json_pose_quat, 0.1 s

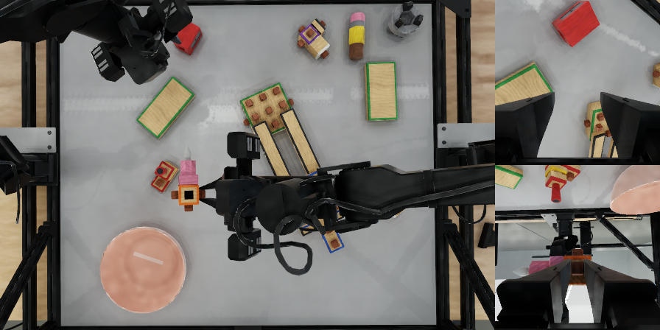R -46 65 197, -1 87 -49, -100 0 3, 13. L 218 143 140, 8 -37 -93, 42 -83 37, 45. Camera -5 -6 716, 1 1 -100, -1 -100 -1
{"right": {"position": [-0.046, 0.065, 0.197], "rotation": [0.350, -0.603, 0.616, 0.366], "gripper": 0.013}, "left": {"position": [0.218, 0.143, 0.140], "rotation": [0.193, 0.957, 0.216, -0.002], "gripper": 0.045}}

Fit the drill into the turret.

{"right": {"rotation": [0.351, -0.603, 0.616, 0.366], "gripper": 0.000}, "left": {"position": [0.271, 0.176, 0.107], "rotation": [0.113, 0.951, 0.284, -0.051], "gripper": 0.046}}
